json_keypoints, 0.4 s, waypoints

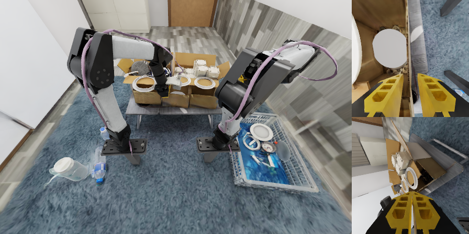R 215 -314 481, 72 39 -58, -51 -27 -82, 0. L 262 22 354, 1 -26 -97, -99 16 -5, 27. Camera -248 -3 799, 61 -3 -79, -3 -100 2
{"right": {"points": [128.8, -360.3, 550.9, 220.1, -311.2, 489.6, 209.9, -316.6, 473.3]}, "left": {"points": [261.1, 52.6, 470.1, 239.1, 25.7, 352.9, 285.2, 18.2, 355.3]}}

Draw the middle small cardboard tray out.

{"right": {"points": [128.8, -360.3, 550.7, 220.3, -311.2, 489.7, 209.7, -316.7, 472.9]}, "left": {"points": [262.3, 52.4, 464.6, 244.6, 24.5, 347.6, 283.3, 18.3, 349.8]}}
